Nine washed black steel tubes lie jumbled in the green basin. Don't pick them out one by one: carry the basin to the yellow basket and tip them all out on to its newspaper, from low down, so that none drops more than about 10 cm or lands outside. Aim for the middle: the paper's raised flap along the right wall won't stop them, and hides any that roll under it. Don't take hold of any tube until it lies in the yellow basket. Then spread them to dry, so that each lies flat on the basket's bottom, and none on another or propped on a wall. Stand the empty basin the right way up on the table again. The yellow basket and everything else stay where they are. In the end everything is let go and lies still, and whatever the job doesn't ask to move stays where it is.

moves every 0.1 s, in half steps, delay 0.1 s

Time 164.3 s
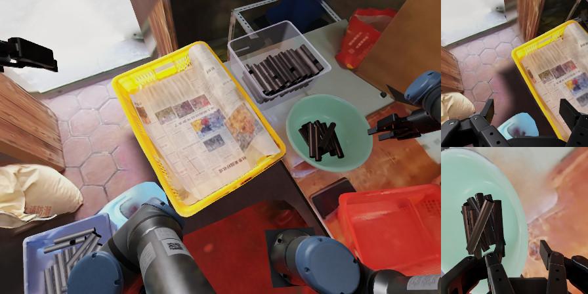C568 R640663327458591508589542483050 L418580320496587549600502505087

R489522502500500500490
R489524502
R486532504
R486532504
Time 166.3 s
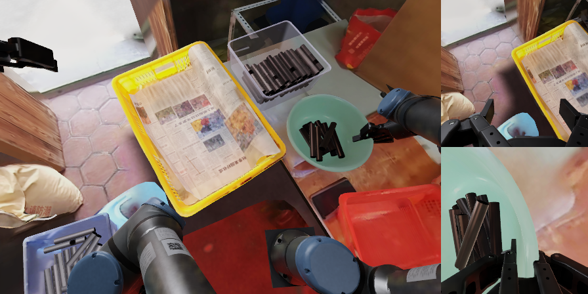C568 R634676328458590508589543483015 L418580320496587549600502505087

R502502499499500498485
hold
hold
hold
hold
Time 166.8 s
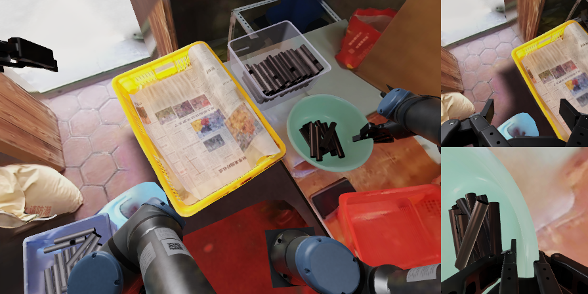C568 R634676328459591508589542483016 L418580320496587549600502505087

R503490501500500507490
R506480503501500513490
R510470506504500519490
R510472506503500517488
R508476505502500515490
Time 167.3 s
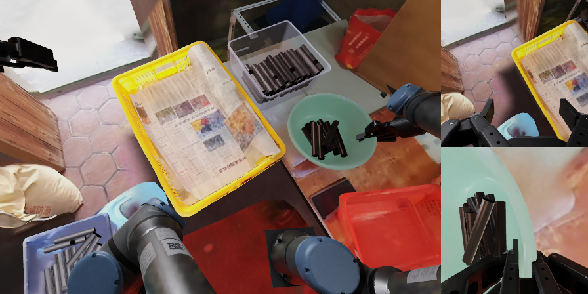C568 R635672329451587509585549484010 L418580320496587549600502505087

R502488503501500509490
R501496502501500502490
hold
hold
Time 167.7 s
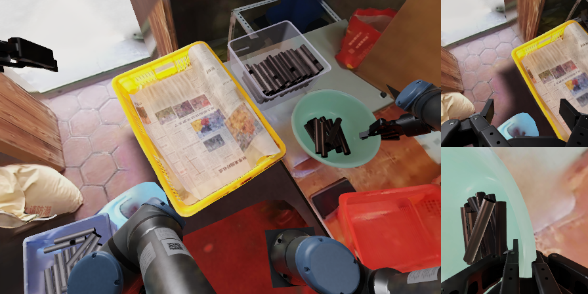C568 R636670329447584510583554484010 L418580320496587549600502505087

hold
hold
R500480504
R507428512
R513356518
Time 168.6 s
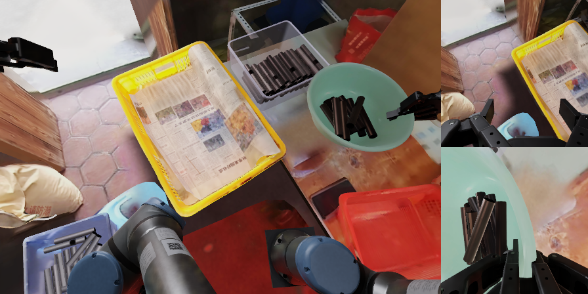C568 R637633331448585510583553484010 L418580320496587549600502505087

R494436490
R498484497
hold
hold
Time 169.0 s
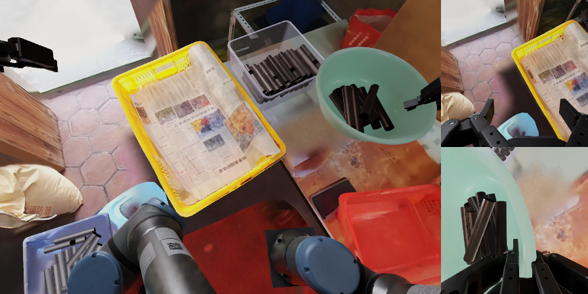C568 R636621329448585510583553484010 L418580320496587549600502505087

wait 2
R496500505
R479504515499498498490
R452508533495498496490
R424514547494498494490
R399516557495498491490
R374518563496498489490
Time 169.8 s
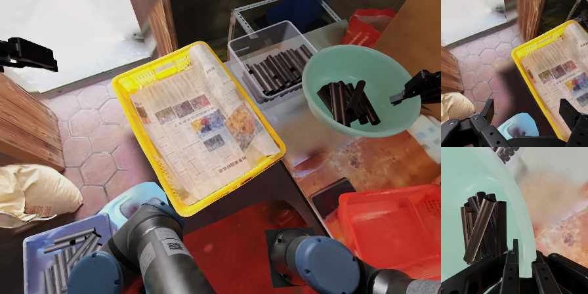C568 R626623336450586507585551484010 L418580320496587549600502505087

R351520562496498489490
R333522559496500489490
R317522548498500489490
R304520537501500490490
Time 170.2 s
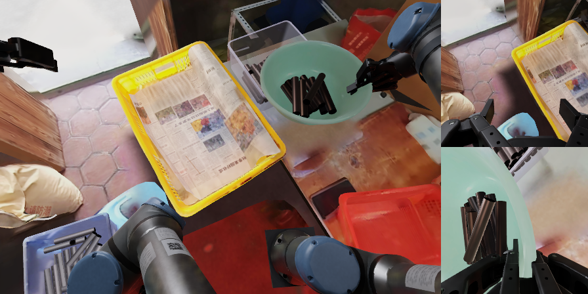C568 R598626347456590505588544483010 L418580320496587549600502505087

R294518521502500492490
R291518505
R292516486503502498490
R301514469505504501490
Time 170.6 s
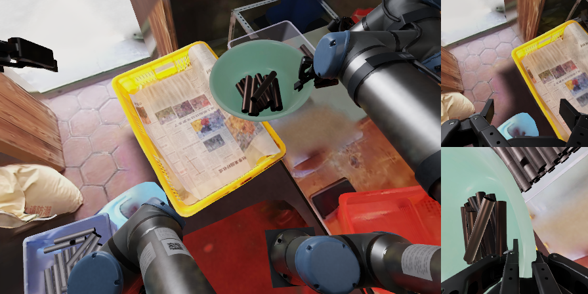C568 R561630350460592506590540483010 L418580320496587549600502505087

R310510454505504504490
R326508445504502507490
R344508436502502508490
R365506433502502508490
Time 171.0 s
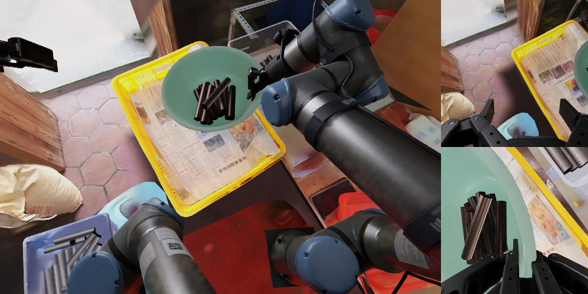C568 R526632342458590509589543483010 L418580320496587549600502505087

R388504436501502509490
R412500445501502509490
R438500458500502507490
R463500473
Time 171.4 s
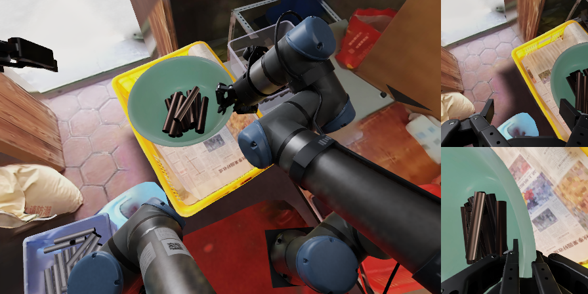C568 R508633331453588510586548482010 L418580320496587549600502505087

R484500489
R495500499
hold
hold
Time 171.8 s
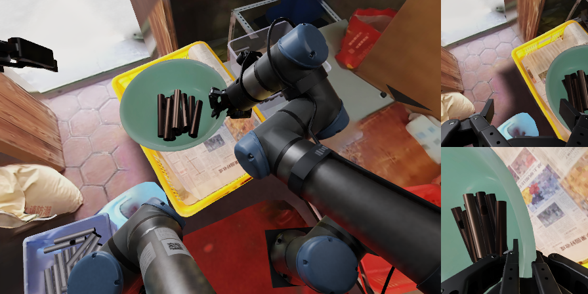C568 R503633328452587510585549482010 L418580320496587549600502505087

hold
hold
R501510502496512493490
R501520502493524483490
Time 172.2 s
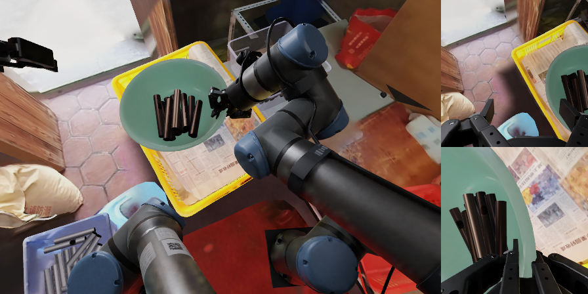C568 R503633328453587510585549481010 L418580320496587549600502505087

R503528501489534477490
R500526500489534477490
R503526501487534478490
R500526500488534479490
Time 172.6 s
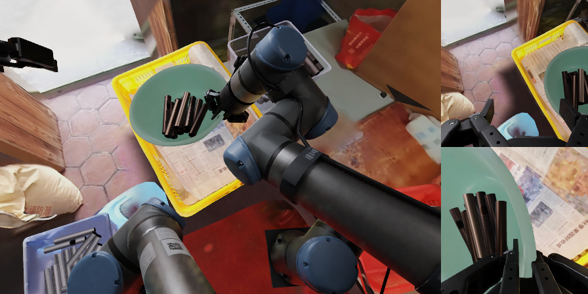C568 R504638328467594512585535461010 L418580320496587549600502505087

R503526501490534478490
R502526499490534478490
R503526501489534477490
R503526501487534478490
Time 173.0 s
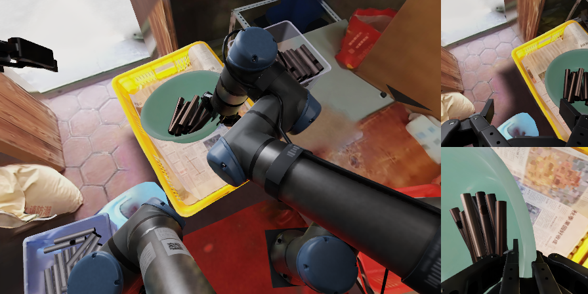C568 R504642328481598511579522443010 L418580320496587549600502505087

R499504503484522477490
R499482503481510476490
R494468506479500475490
R494472506477500477490
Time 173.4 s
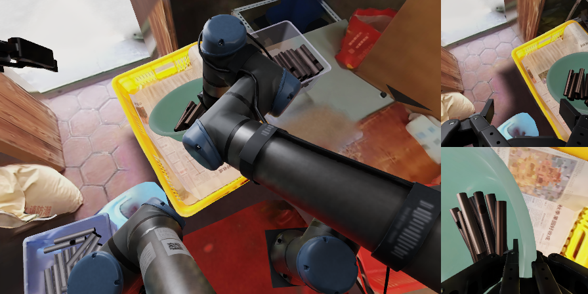C568 R504643328499600501572502430010 L418580320496587549600502505087

R489474509477500477490
R490474511477500477490
R492472510479500475490
R495470508478500478490
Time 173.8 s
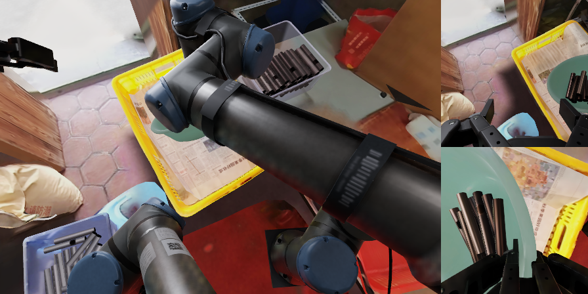C568 R502638330514598487571481432010 L418580320496587549600502505087

R498476504483500482490
R494476506483500482490
R492476507481500479490
R493480509483500482490
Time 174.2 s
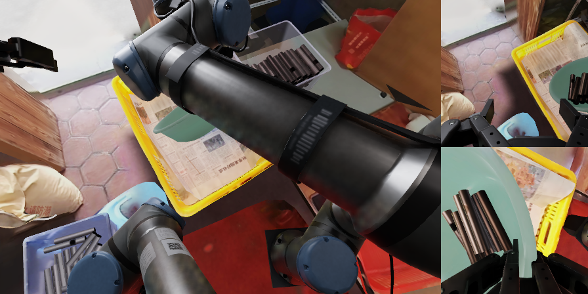C568 R501633331526593475567464435010 L418580320496587549600502505087

R503486498487500487490
R514486489490500492490
R518482483489500490490
R518482483489500490490
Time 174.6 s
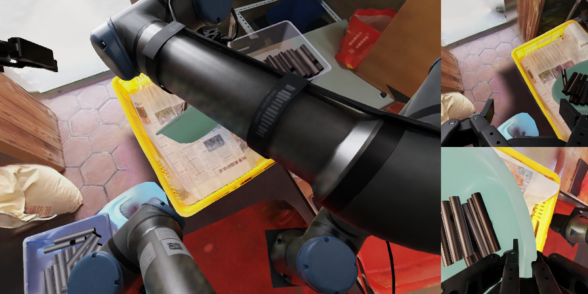C568 R502630330533589468564454438010 L418580320496587549600502505087

R517484485490500487490
R515484486491500489490
R518486483489500490490
R519484482490500492490
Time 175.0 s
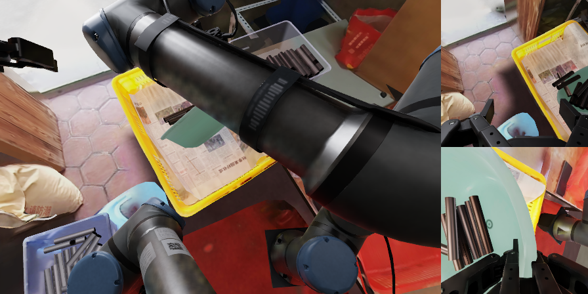C568 R505627327540584462560445442010 L418580320496587549600502505087

R521484481489500490490
R522484482492500491490
R523486480491500489490
R521486481492500491490
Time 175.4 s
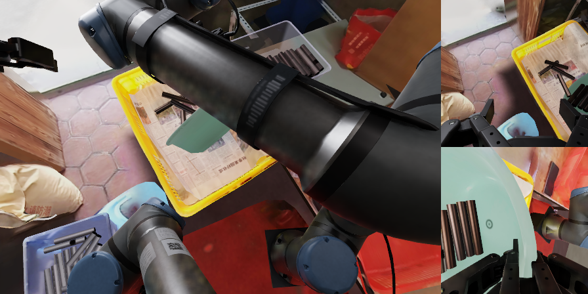C568 R508624324544579457557438445010 L418580320496587549600502505087

R521484481489500490490
R519484482490500492490
R513490487494500494490
R513492487494500494490
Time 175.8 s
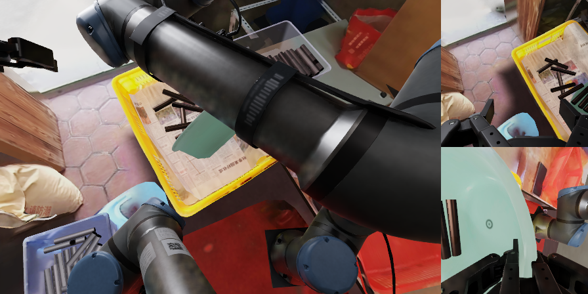C568 R512621320549574453553432449010 L418580320496587549600502505087

R513490487494500494490
R515490486494500494490
R513490490494500494490
R512492488494500494490
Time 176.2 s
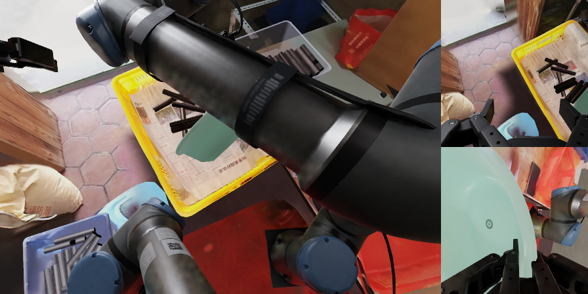C568 R514620318551571451551429451010 L418580320496587549600502505087

R513490487494500494490
R509494492
R508484493493500492490
R505474497488500488490
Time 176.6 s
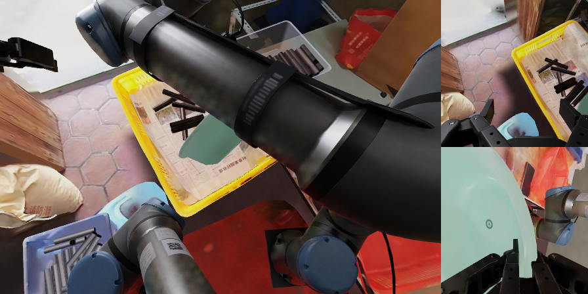C568 R516618317553568449548426453010 L418580320496587549600502505087

R503474498489500490490
R503476498488500488490
R505472497488500488490
R503478498489500490490
